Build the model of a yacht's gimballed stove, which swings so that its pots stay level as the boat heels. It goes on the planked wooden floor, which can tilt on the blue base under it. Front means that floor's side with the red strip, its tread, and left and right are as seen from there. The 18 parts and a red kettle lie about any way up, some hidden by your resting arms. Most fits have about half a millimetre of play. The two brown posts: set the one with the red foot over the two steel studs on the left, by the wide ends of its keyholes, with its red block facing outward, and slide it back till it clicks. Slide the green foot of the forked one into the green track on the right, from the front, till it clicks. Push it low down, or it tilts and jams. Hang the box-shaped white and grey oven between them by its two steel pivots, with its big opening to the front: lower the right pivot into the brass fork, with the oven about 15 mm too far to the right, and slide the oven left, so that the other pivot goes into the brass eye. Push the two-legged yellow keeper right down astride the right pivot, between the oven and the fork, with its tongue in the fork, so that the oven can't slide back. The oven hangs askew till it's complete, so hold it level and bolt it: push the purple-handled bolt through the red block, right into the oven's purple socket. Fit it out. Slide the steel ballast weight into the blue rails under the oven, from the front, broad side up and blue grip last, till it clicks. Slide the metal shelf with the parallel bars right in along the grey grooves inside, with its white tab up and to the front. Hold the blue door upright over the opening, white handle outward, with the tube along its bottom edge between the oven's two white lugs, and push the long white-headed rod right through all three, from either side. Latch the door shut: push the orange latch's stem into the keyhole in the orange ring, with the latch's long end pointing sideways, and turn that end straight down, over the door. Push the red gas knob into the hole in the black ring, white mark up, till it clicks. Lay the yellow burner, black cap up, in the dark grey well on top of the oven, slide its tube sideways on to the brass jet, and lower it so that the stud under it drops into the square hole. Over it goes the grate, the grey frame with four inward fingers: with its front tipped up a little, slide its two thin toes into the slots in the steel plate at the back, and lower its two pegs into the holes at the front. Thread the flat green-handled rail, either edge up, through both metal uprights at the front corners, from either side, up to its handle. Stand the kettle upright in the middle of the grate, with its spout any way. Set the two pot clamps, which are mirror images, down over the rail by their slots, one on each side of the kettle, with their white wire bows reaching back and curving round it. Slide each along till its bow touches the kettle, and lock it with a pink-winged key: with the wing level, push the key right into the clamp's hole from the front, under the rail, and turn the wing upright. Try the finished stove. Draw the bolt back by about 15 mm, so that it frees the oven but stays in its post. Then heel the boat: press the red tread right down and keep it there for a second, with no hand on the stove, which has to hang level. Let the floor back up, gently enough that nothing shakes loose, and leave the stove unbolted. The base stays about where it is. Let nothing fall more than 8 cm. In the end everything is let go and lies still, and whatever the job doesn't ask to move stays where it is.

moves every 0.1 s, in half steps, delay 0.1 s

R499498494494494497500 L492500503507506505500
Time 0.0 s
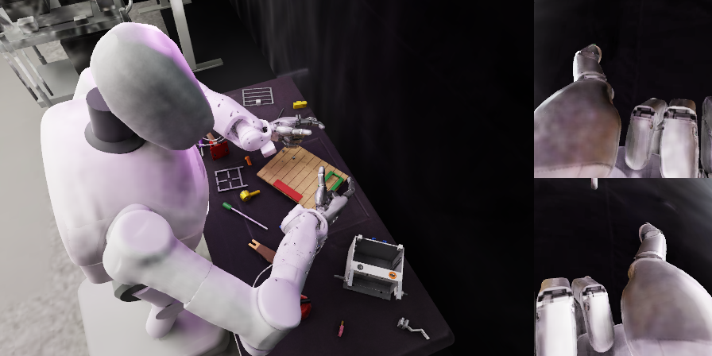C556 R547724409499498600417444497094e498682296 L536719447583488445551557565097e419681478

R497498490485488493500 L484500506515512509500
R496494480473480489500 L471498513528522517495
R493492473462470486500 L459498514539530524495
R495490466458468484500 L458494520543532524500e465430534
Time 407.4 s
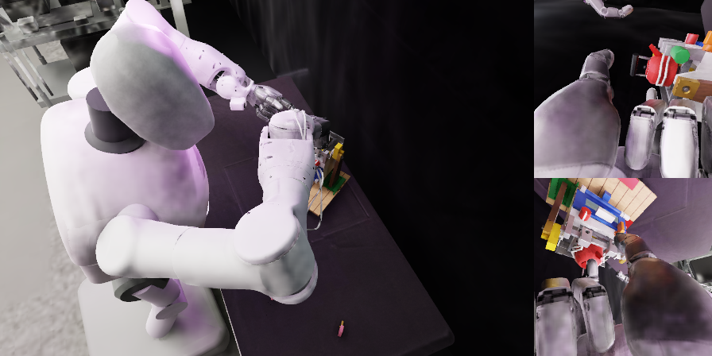C556 R524688407512598513423517439037e500624302 L512699453545490412561576523067e406646489

R522498397521524506500
R520514400521524506500
R521524402521524506500
R519530402521524506493
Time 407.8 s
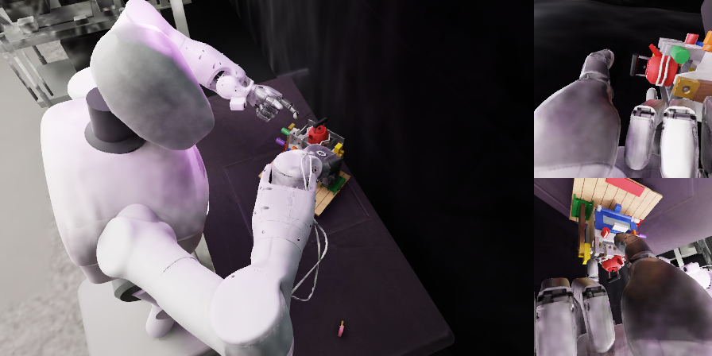C556 R529689386511596526413522456037e491631279 L512699453545490412561576523067e406646489

R519532402521524506493
R519532402521524506493
R519532402521524506500
R519532402521524508494
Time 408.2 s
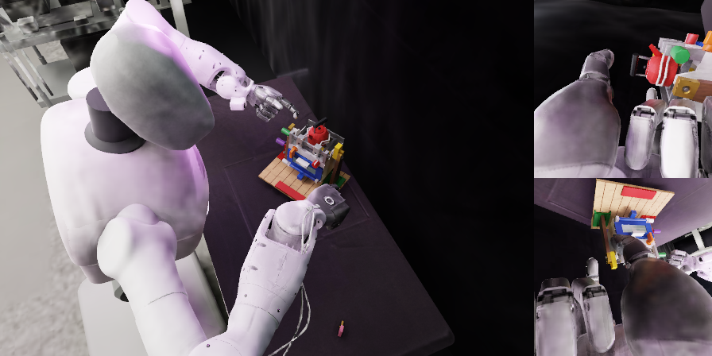C556 R533696365512592538406523476029e475649260 L512699453545490412561576523067e406646489

R519532402521524508500
R519538404521524506500
R517542404521522506500
R517548408519522506500
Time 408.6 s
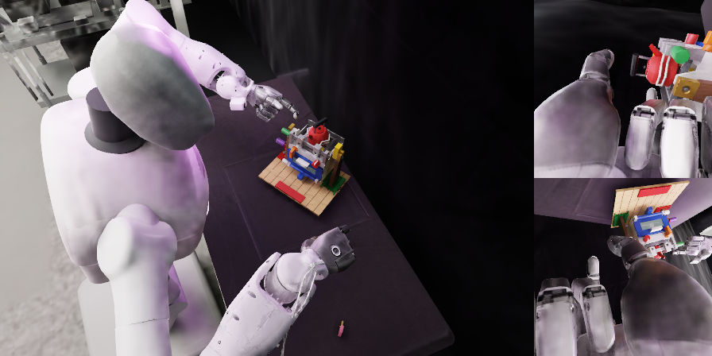C556 R537704345515586549402520495024e455668252 L512699453545490412561576523067e406646489

R518556412517522506500e443506493
R514564418517520504500e463486492
R513572424515518505500
R511578429513516505500
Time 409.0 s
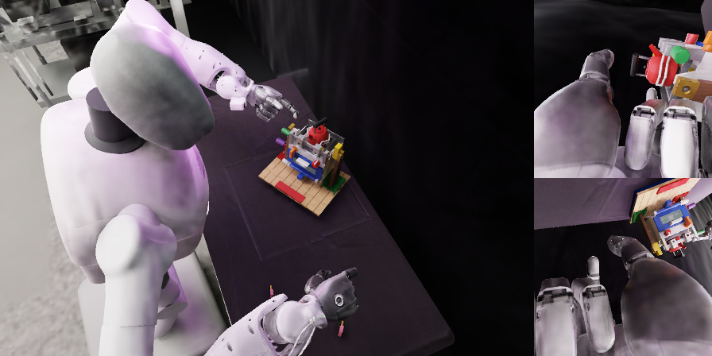C556 R541716326520579557402516513024e443671251 L512699453545490412561576523067e406646489

R512578433513516505500
R512578435515516505500e526474496
R512578435514514503500e544466496
R512580435510514503500
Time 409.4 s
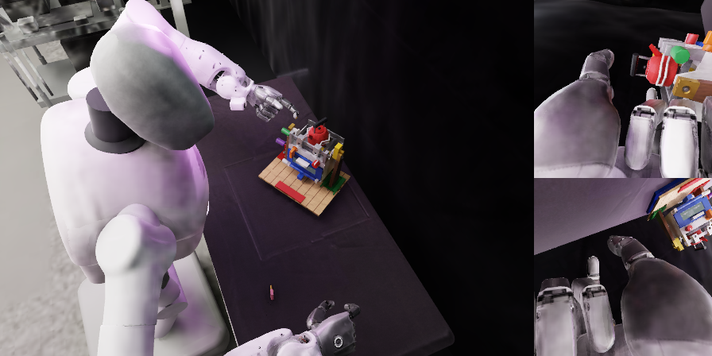C556 R543733312525574563404510526024e444670251 L512699453545490412561576523067e406646489

R514578434513516505500
R509556451510510503500
R507536469506506501500e531498505
R505516485e524490502
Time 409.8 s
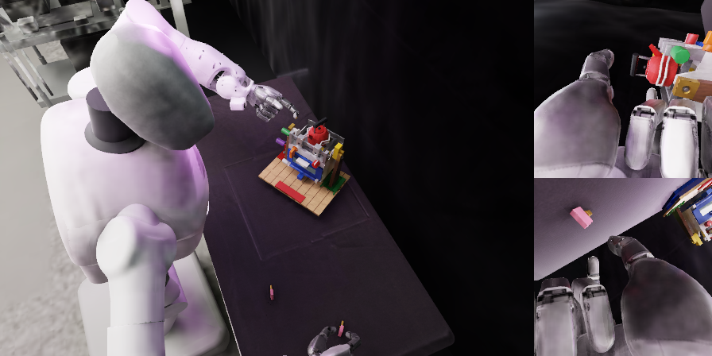C556 R545747300529569566407505535024e450671252 L512699453545490412561576523067e406646489

R502502498
hold
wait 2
R505518508500496500500
R510536517500494500500
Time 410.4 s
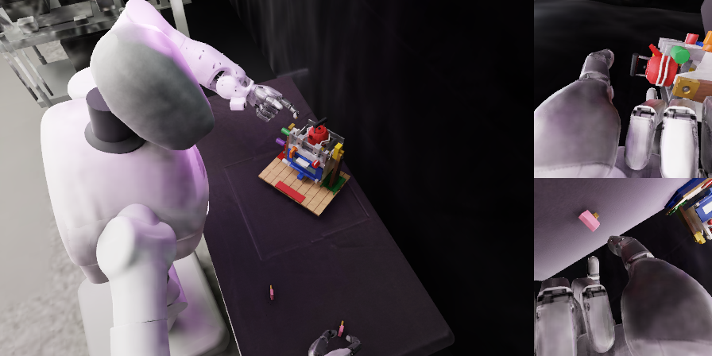C556 R546749299529569567407505536024e453671253 L512699453545490412561576523067e406646489

R512534521500494500493
R510532519500496500493
R507524513
R503518510
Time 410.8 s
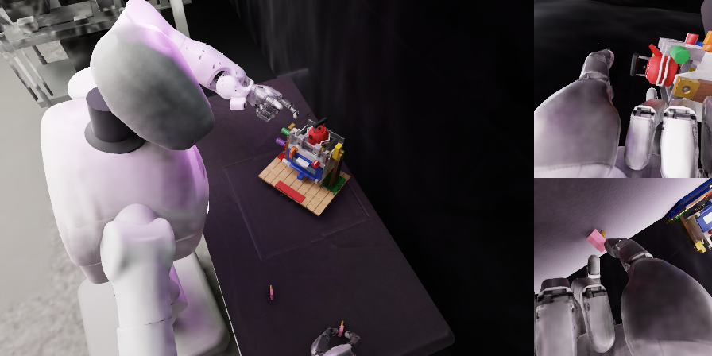C556 R548756303527569567406505532016e455679256 L512699453545490412561576523067e406646489

R500508504
hold
hold
hold
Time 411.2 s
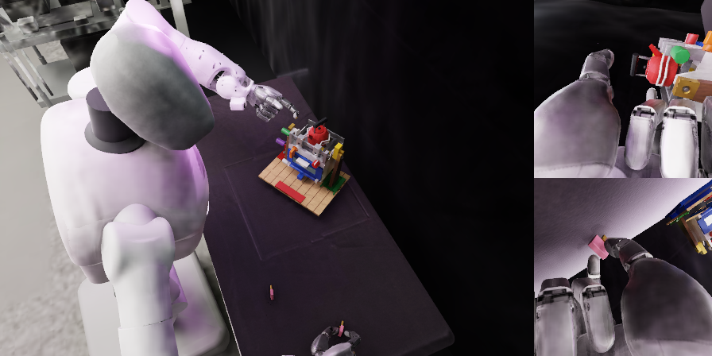C556 R548758304527569567405505532016e455681257 L512699453545490412561576523067e406646489

hold
R500500500500500500484
R500502500500500500484
hold
hold
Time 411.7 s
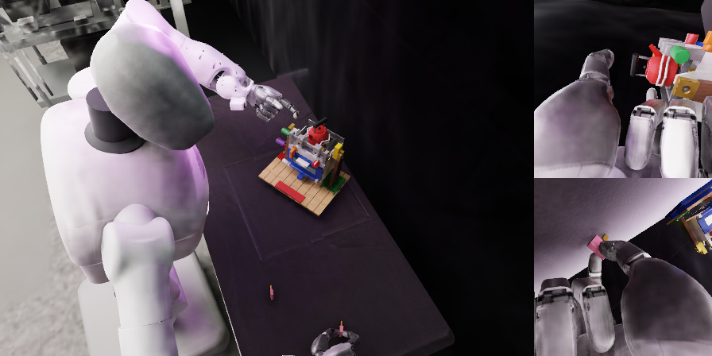C556 R548758304527569567406505532005e455681257 L512699453545490412561576523067e406646489

hold
R500496500
R500490500
R502480500
R502474500
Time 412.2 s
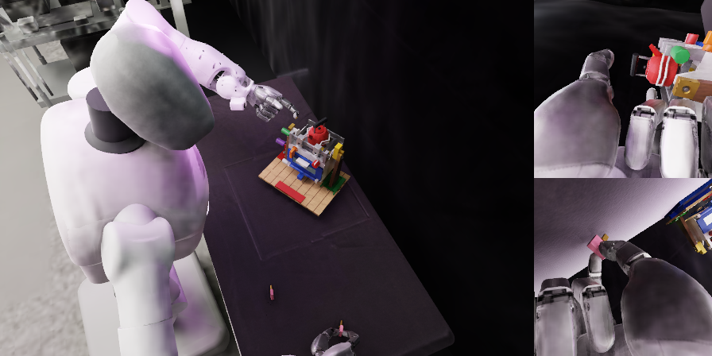C556 R548757304526569567405504532005e455679256 L512699453545490412561576523067e406646489

R502464500
R500458500
R500476500
R500496500
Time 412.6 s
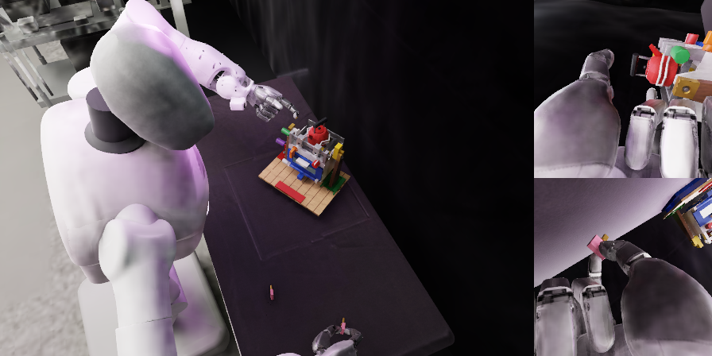C556 R548750304526569567405505532005e457672254 L512699453545490412561576523067e406646489

hold
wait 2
R499488514504504504498 L501486490506504499500
R495478529507506509498 L502472480512510499500
R489462555514510519498 L506444463522518500500
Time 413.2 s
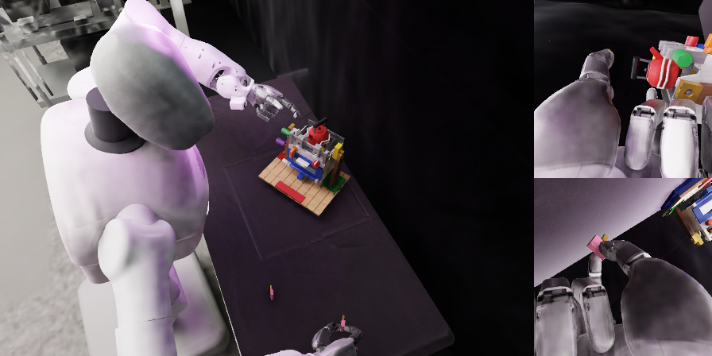C556 R547748306526568568406502534005e457670253 L512697451543492410562575523067e406645489

R483448576521514526498 L509424447530522501500
R480444584521514528498 L515430444542526498500
R480446582521514528498 L519444444550528495500
R482444582523516528498 L521462448552526493500
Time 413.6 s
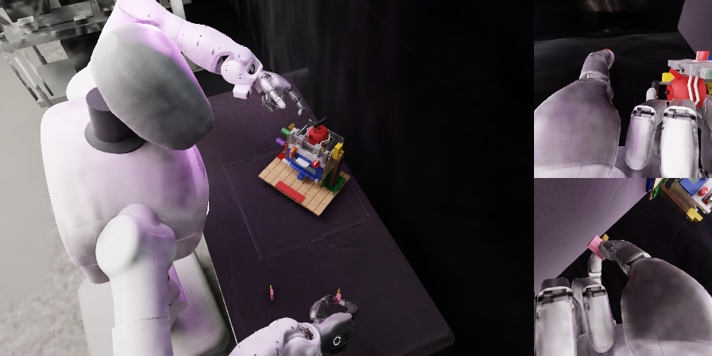C556 R544737322521562575412479542005e456666252 L514684440527517405567567531067e407636488

R482442582523516528498 L520478454552522493500
R484440584523514528498e531482505 L522492458553520491500
R484442584521514528498e547468510 L524502459553520491500
R480448586521514528498 L531532469553516487500
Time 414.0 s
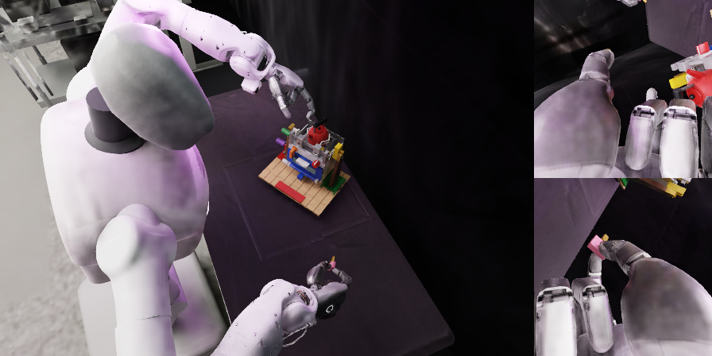C556 R540725340518553583425453546005e460663254 L519681430514552416577549542067e415627483

R481450590523516528498 L538556478554514481500
R481460594523516530498 L529552485539510486500
R481466596523516530498 L519538490525504492500
R478478601523516532498 L510520497512502495500
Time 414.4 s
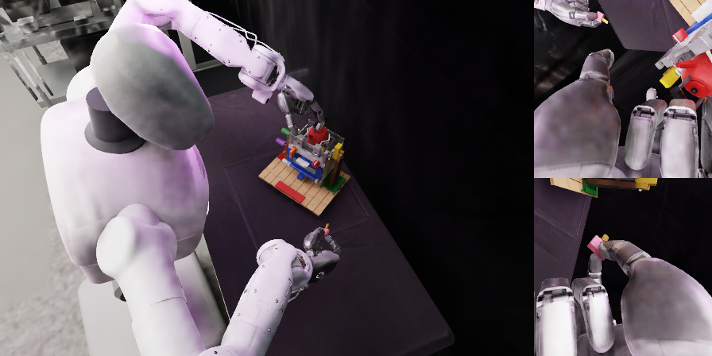C556 R536715360518541589444430544005e477651261 L525690426514575436584525548067e425622477

R476490603525516534498 L502506498
R476496603525516534498
R476498603525518534498
R476498603525518534498
